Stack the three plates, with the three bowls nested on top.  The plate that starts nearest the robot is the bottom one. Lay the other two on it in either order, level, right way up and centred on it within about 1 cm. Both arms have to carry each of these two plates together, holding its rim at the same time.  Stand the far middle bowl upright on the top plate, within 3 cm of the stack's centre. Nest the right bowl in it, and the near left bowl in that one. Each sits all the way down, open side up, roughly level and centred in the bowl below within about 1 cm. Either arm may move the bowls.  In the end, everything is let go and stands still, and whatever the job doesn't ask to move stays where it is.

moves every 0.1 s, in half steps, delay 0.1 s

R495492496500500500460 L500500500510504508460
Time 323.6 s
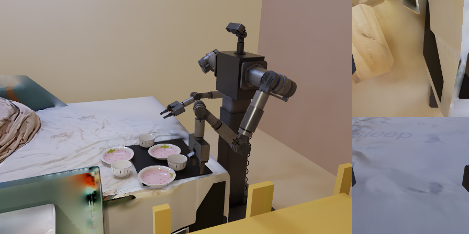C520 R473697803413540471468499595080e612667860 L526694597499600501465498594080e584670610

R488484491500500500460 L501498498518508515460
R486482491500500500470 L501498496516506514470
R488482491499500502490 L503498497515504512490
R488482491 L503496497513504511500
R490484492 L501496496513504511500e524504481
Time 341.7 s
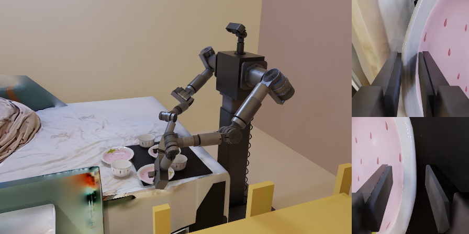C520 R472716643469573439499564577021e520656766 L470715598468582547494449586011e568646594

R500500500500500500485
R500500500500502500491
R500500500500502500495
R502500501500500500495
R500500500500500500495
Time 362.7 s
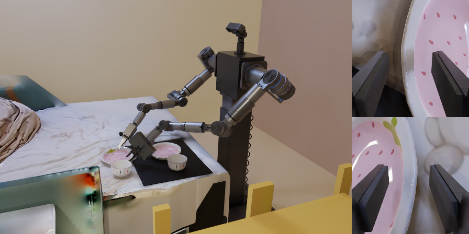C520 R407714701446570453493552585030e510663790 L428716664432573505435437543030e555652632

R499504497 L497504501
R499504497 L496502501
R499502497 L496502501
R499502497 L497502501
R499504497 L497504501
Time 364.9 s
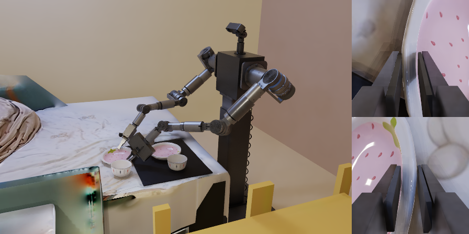C520 R407714700445569453494552585011e509662789 L427716664433574506434437541010e554651633

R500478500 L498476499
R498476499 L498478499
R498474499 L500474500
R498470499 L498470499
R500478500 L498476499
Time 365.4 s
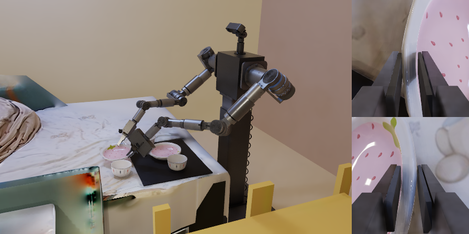C520 R407707700445569453493552585010e508662789 L427709664433574506434437542009e553650631

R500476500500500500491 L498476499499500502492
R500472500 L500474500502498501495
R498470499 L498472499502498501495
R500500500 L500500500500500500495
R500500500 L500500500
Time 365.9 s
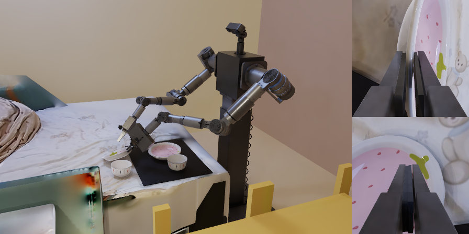C520 R406701700445569453492552585000e508661789 L426702666431572507437436543004e553649630

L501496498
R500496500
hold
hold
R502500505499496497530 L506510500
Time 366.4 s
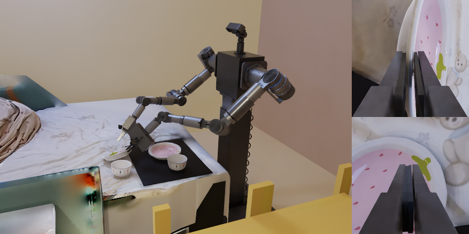C520 R407701700445569453493552585000e508661789 L426702666432573507436436543005e553649630

R506500506498492495530 L512520502
R503500510497494497517 L512522502
R503500510497494497500 L512524502501498498496
R505502510497494497500 L510522502
R503500510497496497500 L510520502
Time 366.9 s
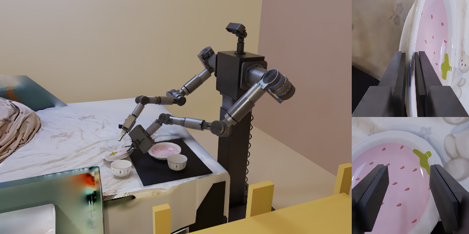C520 R408701701451569448488554583030e507661792 L428706666431572506436436541006e555651630

R504502508497496497500 L510518502
R502500507499496497500 L508518501
R502502507499496497500 L506518500
R502500505 L506516500
R502500505499498497500 L506514500
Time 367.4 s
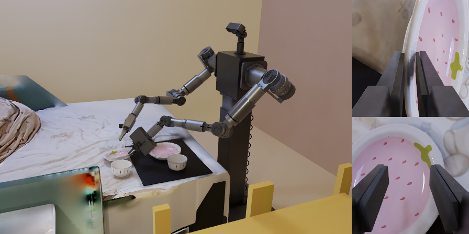C520 R409701702454570445487556582030e506662794 L429709667431572506436435541007e556653630

R502500505499496497500 L506514500500500500494
R501500504 L506514500
R501500504499498497500 L506512502
R501500503 L504510501
R501500504 L503510499
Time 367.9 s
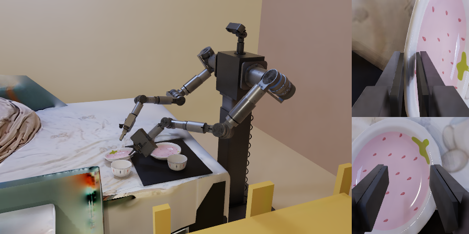C520 R410701703457570443486557581030e506662795 L430711667431572506436435541008e557654630

R501500503498498499500 L504510499
R501500503 L504508501
R501500504 L504508501
R501500503499498497500 L502508501
R501500503 L503510499
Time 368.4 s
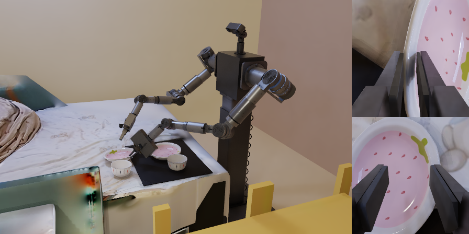C520 R411701704459570441485558580030e506662795 L431713667431572506436435541008e557655631

L504508499
R499500502 L504508499
R501500503500498500500 L504508501
L502508501
R501502503498498499500 L502508501
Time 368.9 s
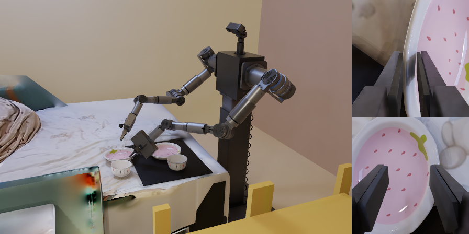C520 R411701704460570441484558580030e505662796 L431714667431572506436435541009e558655631

R501502503 L504508499
L504508499
L503506499498500499522
L502504501500500500522
L502502501500500500513
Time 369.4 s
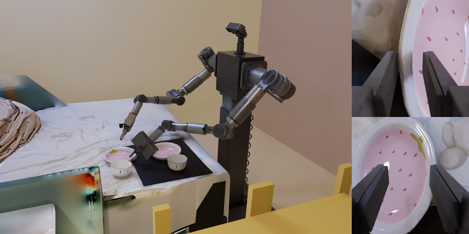C520 R411701704460569440484559579030e505662796 L432716667432573506435436542030e558656631

hold
hold
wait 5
R500510500499502497500 L497502497500504500500
R502524501499504497500 L492502493497506501500
R502522501 L493500491
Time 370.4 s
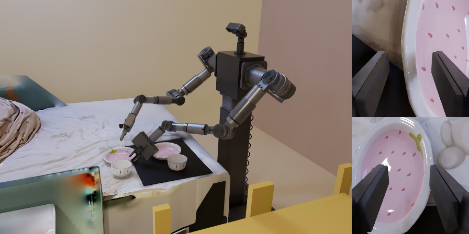C520 R411703705460569440485559579030e506663796 L431716666432573507436436544030e558655630

R503522499499504497500 L495502492498506499500
R503522499497504497500 L495502492497508501500
R505522498497504497500 L493500489497506501500
R503520499 L495502492
R501520496501502498500 L492500493497504501500
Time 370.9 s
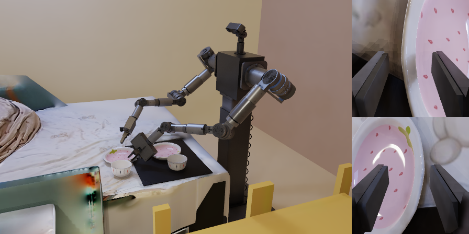C520 R411708705459569440489561578030e507664796 L430717665432573509439437548030e557654628

R501518496499504497500 L494500494497506501500
R501514496 L496500492
R499512496 L496502494500504500500
R498512493 L496502494
R498510493 L496500492497502501500e501502504
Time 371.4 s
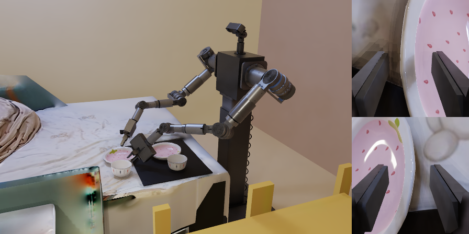C520 R411713704459570441491561579030e508664795 L429717664432572511441437551030e556653627

R500508494 L497500497497504501500e502504505
R500506494 L498502499
R498506493
R499506496 L499500497500502500500
R499504496 L499500497
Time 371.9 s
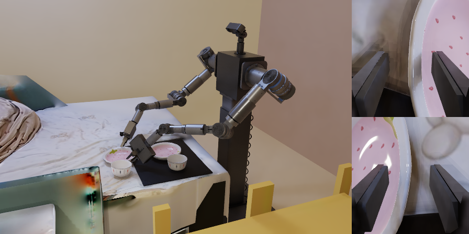C520 R411715703459570441491561578030e508664794 L428718662432572512443437553030e556653627

R499504496 L497500497497502501500
R499504496 L496500499
R499504496 L499500497
R499502496 L499500497
R499502496 L499500497500502500500
